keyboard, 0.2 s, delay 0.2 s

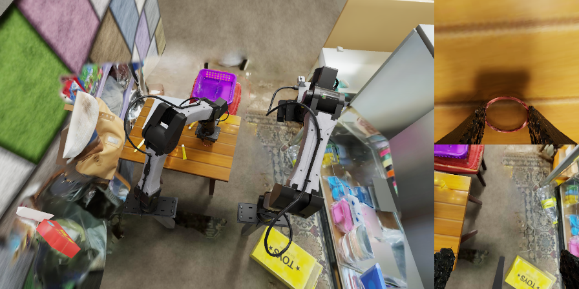R 276 638 447, 3 88 47, 100 1 -8, 94. L -23 946 513, -4 100 -2, 96 3 -28, 40. Camera 949, 2 89 46, 100 -2 0

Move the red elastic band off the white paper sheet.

R> a2 f2 w1 q1 L> x4
